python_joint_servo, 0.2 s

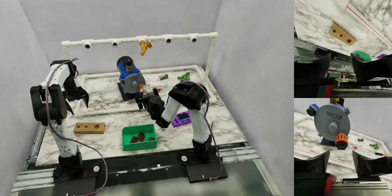R joints 45 109 32 78 33 -15, 370 -72 125, 98 21 0, 20 -94 26, 78. L joints 0 98 89 -81 0 -31, 277 291 170, 0 1 -100, 52 -85 0, 72. Camera -425 22 886, 71 -9 -70, -12 -99 0
right.servo_j([0.781, 1.909, 0.553, 1.364, 0.577, -0.267])
right.gripper.move(0.078)
left.servo_j([0.000, 1.703, 1.547, -1.416, 0.001, -0.542])
left.gripper.move(0.072)

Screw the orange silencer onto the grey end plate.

right.servo_j([0.801, 1.835, 0.497, 1.352, 0.602, -0.269])
left.gripper.move(0.073)
